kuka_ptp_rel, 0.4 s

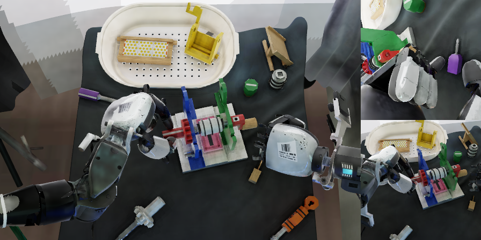R joints -50 -57 70 -56 46 -69, 439 -163 15, 36 -2 -93, -9 -100 -2, 31, tips 14 102 80, 16 46 85, 20 76 14, 36 76 4, 53 77 -6. L joints 33 -61 40 -81 -52 93, 415 74 83, 24 -91 -35, 95 29 -10, 17, tips 43 -91 60, 38 -47 63, 22 -65 6, 36 -66 -10, 51 -64 -22. Camera 148 15 843, 36 5 -93, 8 -100 -2

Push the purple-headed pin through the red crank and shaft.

R: PTP_REL {A1 -0.11, A2 -0.20, A3 0.20, A4 0.03, A5 -0.08, A6 -0.08}
R: GRIP(0.0)
R: SET_thumb({thumb_x 1.5, thumb_y -7.3, thumb_z -1.8})
R: SET_index({index_x 0.4, index_y 7.6, index_z -2.6})
L: GRIP(0.0)
